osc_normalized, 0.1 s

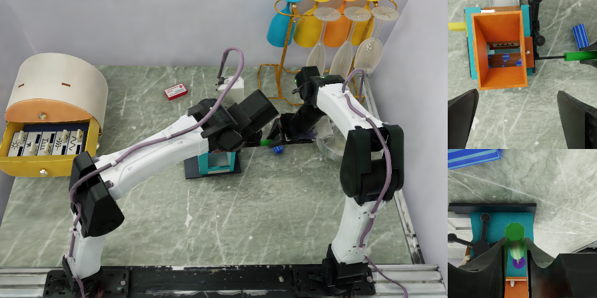R 360 -173 110, 0 28 -96, -99 -12 -3, 16. L 303 -38 226, 71 0 -71, 5 -100 5, 86. Camera -180 3 960, 52 -4 -85, -2 -100 3

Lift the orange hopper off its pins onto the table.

[0.000, 0.000, 0.000, 0.000, 0.000, 0.000, 1.00, -0.005, -0.002, 0.002, 0.001, -0.004, -0.001, -1.00]
